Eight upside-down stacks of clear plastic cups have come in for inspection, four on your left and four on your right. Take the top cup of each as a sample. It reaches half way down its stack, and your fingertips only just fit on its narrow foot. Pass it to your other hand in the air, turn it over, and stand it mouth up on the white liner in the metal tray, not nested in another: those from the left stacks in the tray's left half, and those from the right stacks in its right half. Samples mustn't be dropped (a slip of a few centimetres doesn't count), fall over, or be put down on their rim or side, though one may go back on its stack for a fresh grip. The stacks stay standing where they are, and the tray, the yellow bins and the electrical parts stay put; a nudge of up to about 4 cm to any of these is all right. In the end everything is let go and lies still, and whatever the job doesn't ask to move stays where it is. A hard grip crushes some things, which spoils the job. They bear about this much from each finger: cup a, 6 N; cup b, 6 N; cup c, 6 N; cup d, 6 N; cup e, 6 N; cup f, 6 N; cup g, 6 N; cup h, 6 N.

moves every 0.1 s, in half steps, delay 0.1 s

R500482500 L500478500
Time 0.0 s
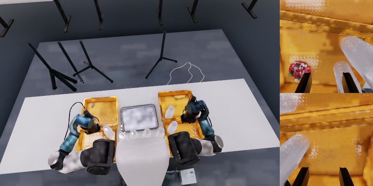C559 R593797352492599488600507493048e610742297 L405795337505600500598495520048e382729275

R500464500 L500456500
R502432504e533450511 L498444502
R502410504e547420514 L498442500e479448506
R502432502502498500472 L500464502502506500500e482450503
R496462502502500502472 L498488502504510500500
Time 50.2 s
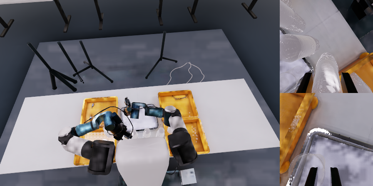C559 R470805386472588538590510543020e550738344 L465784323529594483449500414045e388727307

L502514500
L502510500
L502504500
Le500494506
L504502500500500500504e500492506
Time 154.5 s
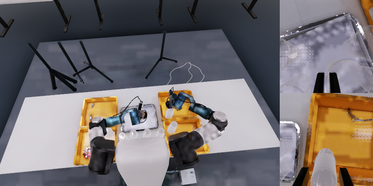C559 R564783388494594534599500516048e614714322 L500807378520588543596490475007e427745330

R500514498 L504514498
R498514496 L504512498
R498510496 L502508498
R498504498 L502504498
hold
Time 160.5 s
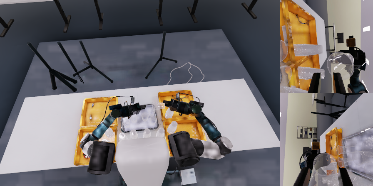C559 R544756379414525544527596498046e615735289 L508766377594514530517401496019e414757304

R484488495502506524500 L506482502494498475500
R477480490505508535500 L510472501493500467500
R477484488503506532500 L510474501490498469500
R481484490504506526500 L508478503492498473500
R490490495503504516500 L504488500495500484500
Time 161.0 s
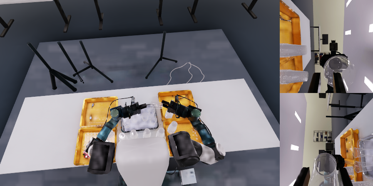C559 R540752378413503550503600500046e609745284 L511760377595493531492400501019e422762300

R494496498499500508500 L502498502498500494500
hold
hold
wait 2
R496498500 L504496498
R492494501 L508492499
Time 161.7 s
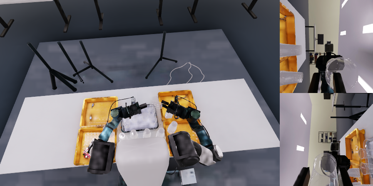C559 R539751377413500550500600500046e606747283 L511760378595491531490401502019e424764300

R482488503 L518486497
R474482502 L524482496
R478486502 L521484494
R486490501 L514488495
R494496500 L508494499
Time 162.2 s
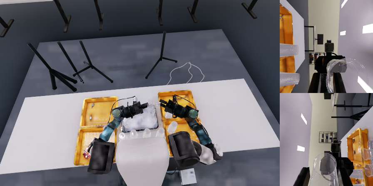C559 R535749378413500550500600500046e607747284 L515757377595491531489401502019e424763301

R496498500 L504498498
L502500498500500500489
L502500500500500500489
L500500500500500500494
hold
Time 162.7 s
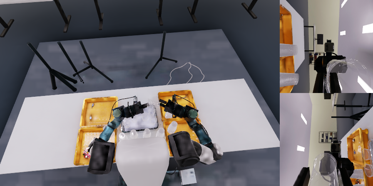C559 R535748378413500550500600500046e607747284 L515756377595490531489401502008e425763301

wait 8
R500500498500500500504
hold
hold
hold
hold
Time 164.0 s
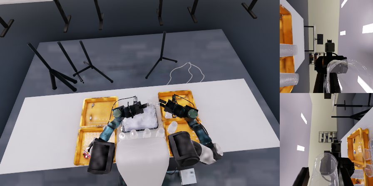C559 R534748378413500550500600500048e607747284 L515756377595491531489401502007e424763301

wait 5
L496500500
L490500499
L482500501
L476498502
L474498502
L474498502
L478502502500498504500
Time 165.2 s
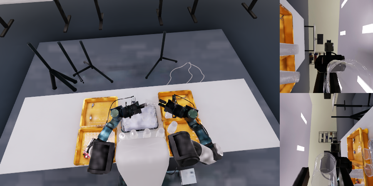C559 R534748378413500550500600500048e607747284 L510756377595491531489401502007e422763300

L484504505502498506500
L489510507505500516500
L493514511506502525500
L495514514508502529500
L497518514507502533500
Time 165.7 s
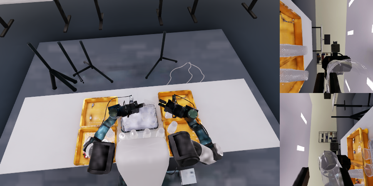C559 R534748378413500550500600500048e607747284 L507759379595503531503400500007e416759303

L497518514509502533500
L495516514509502533500
L495518514509502533500
L495518516509504533500
L497518514507504533500
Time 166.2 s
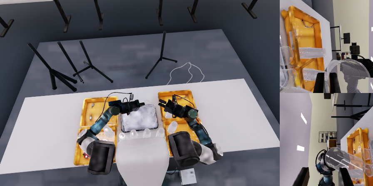C559 R534748378413500550500600500048e607747284 L506765382591529531532406493007e409750312

L497518514509502535500
L495518514509502535500
L495516514509504533500e510482529
L495516516509502533500e514486527
L499516514508502531500
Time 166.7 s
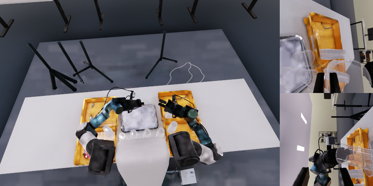C559 R534748378413500550500600500048e607747284 L503771387576556533562423486007e409741322

L499516514508504531500
L497518514507502533500
L497516516507502533500
L499516514507502533500
L497518516507502533500
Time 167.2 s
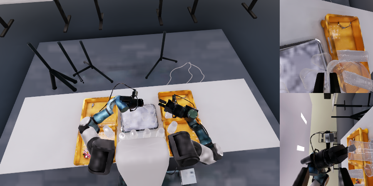C559 R534748378413500550500600500048e607747284 L502776390557574536582446481007e414737330

L497518514508502531500
L497518516508502531500
L497518514507502533500
L497518514507502533500
L497518516507502533500
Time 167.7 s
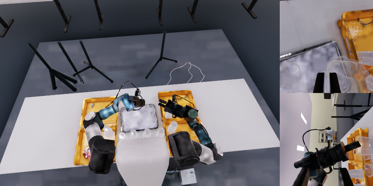C559 R534748378413500550500600500048e607747284 L500782394534585541594474477007e422733336

L497518516506502527500
L499516514504502520500
L495518514503502512500
L497518514
L497520514
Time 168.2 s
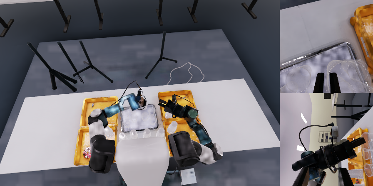C559 R534748378413500550500600500048e607747284 L499786397521588543596489475007e429732339

L499522510
L500524504
L500526500
L500526498
L500526500
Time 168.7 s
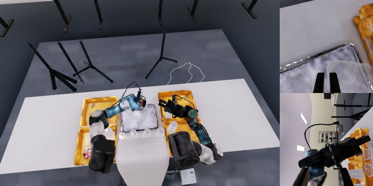C559 R534748378413500550500600500048e607747284 L499792399521588543596489475007e430734338

L500526500e509518491
L502526498
L502526498
L502524500
L500526500
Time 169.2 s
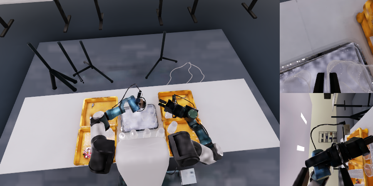C559 R534748378413500550500600500048e607747284 L499798399521588543596489475007e431737337

L502526498
L500526498
L500526498
L500526500
L502526500
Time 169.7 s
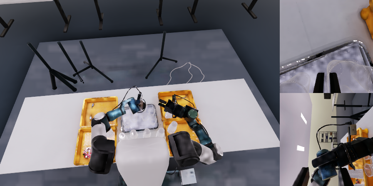C559 R534748378413500550500600500048e607747284 L498804399521588543596489475007e433739335

L502524498
L500524498
L500518498
L500512500
L502506500
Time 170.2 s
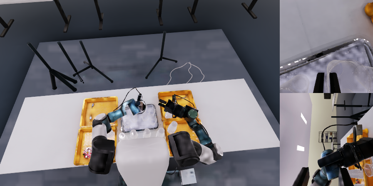C559 R534748378413500550500600500048e607747284 L498810399521588543596489475007e434741334

hold
L502500500500500500513
L502500500500500500513
L502500500500500500508
hold
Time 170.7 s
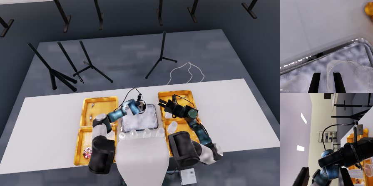C559 R534748378413500550500600500048e607747284 L499810399521588543596489475019e434741334

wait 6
L500484500
L500470500
L500452502
L498446502
L500462502
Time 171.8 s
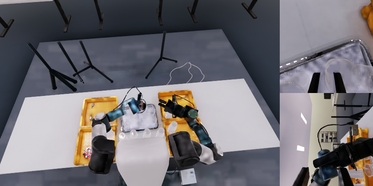C559 R534748378413500550500600500048e607747284 L499803399521588543596490475020e433740335

L500484502
hold
hold
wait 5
R512492499 L486492495
R524482496 L477482492
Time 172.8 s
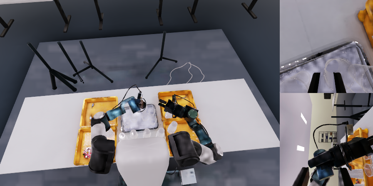C559 R535748378413500550500600500048e607746284 L499800399521588543596489475020e431738336

R551464492 L449466484
R569448485 L432452477
R583440486 L418444475500500500529
R585438485 L418440471500500500529
R589438487 L414438471500500502516
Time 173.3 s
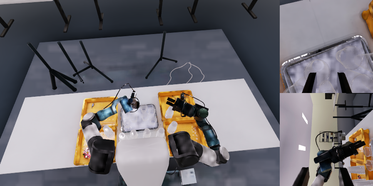C559 R553735374413500549499600500048e613738279 L481786393521588543596489475046e413731332

R587438485 L416440471
R587438485 L416440473e427464458
R589438487 L416440473e430462452
R575448490 L430450476
R559458491 L441458481
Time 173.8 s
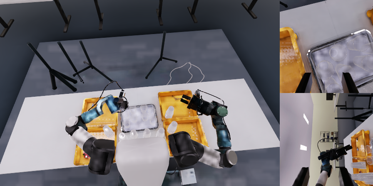C559 R573720371413500549500600500048e617731276 L462772387520588543596490475048e397722324

R533478495 L469478490
R514490499 L486490497
hold
hold
hold
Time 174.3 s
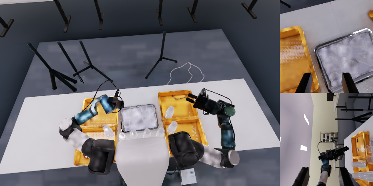C559 R579716370413500550500600500048e618728276 L456768385520588543596490475048e391717319

hold
hold
hold
hold
hold
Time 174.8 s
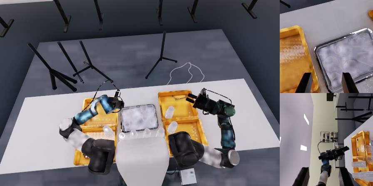C559 R579716370413500550500600500048e619728276 L456768385520588543596490475048e391717319

hold
hold
hold
hold
hold
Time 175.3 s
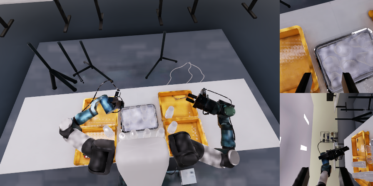C559 R579716370413500550500600500048e619728276 L456768385520588543596490475048e391717319

hold
hold
hold
hold
hold
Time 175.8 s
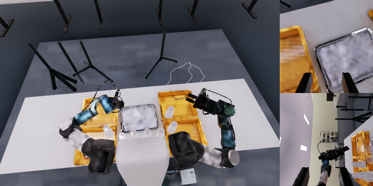C559 R579716370413500550500600500048e619728276 L456768385520588543596490475048e391717319

done
